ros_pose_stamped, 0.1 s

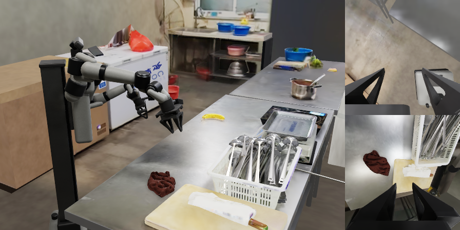R 408 -612 276, 32 -16 -93, 73 -58 36, 37. L 434 301 22, 45 11 -88, -9 -98 -16, 89. Base. Camera 63 -1926 836, 23 91 -34, 97 -24 0
right_pose: {position: {x: 0.4076, y: -0.6124, z: 0.2756}, orientation: {x: 0.882, y: 0.434, z: 0.111, w: 0.147}}
right_gripper: {position: 0.0371}
left_pose: {position: {x: 0.4336, y: 0.3012, z: 0.0219}, orientation: {x: -0.969, y: 0.062, z: -0.230, w: 0.069}}
left_gripper: {position: 0.0890}
base: {forward: 0.0000, left: 0.0000, turn_left: 0.000}

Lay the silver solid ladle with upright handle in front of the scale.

right_pose: {position: {x: 0.4073, y: -0.6125, z: 0.2759}, orientation: {x: 0.882, y: 0.434, z: 0.110, w: 0.147}}
left_pose: {position: {x: 0.4337, y: 0.3012, z: 0.0219}, orientation: {x: -0.969, y: 0.062, z: -0.230, w: 0.069}}
base: {forward: 0.0092, left: -0.0050, turn_left: 0.015}
